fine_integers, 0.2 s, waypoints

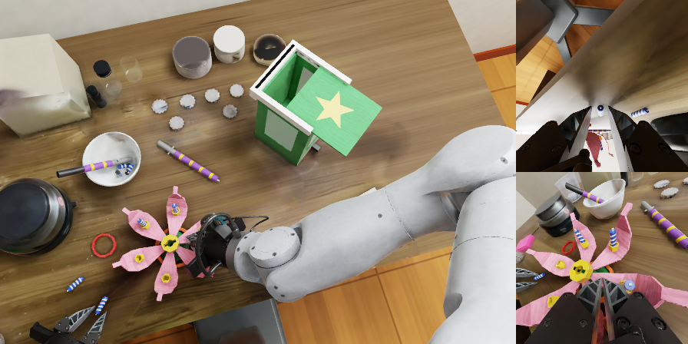R 269 37 44, 43 57 -70, 48 -80 -36, 0. L 186 242 12, 52 -46 -72, 67 74 0, 24. Camera 142 -34 870, 26 -11 -96, -27 -96 4
26934,3665,4418,-24545,-4986,-7843,0,18559,24239,1222,8605,22457,-3424,2379

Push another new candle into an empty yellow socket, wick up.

26741,3470,4126,-24622,-5008,-7741,0,18386,24481,926,8595,22474,-3415,2102
